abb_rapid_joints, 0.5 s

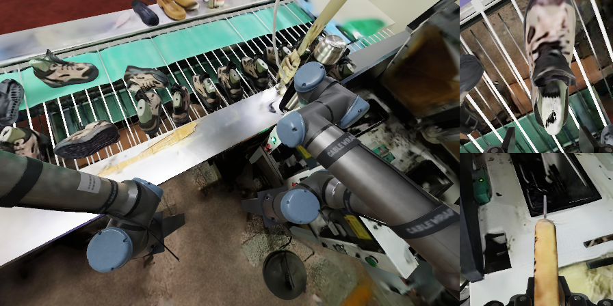R joints -71 -68 -129 -87 55 113, 339 -493 226, 1 -61 -79, -100 -2 0, 26. L joints -28 -113 -86 -67 79 -111, 471 798 186, 20 -3 -98, 14 99 0, 66. Camera 65 -7 757, 30 -16 -94, -19 -98 10
T_ROB_R: MoveAbsJ [-70.9,-67.5,-129.1,-87.2,54.6,112.6], vmax, fine, tool0;
T_ROB_R: g_MoveTo 26.4;
T_ROB_L: MoveAbsJ [-28.2,-113.3,-85.8,-67.0,78.6,-110.5], vmax, fine, tool0;
T_ROB_L: g_MoveTo 65.9;

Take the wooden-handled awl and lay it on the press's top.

T_ROB_R: MoveAbsJ [-71.5,-67.9,-130.5,-85.0,54.5,112.0], vmax, fine, tool0;
T_ROB_R: g_MoveTo 0.4;
T_ROB_L: MoveAbsJ [-27.6,-114.0,-86.3,-65.8,78.5,-110.6], vmax, fine, tool0;
T_ROB_L: g_MoveTo 65.5;
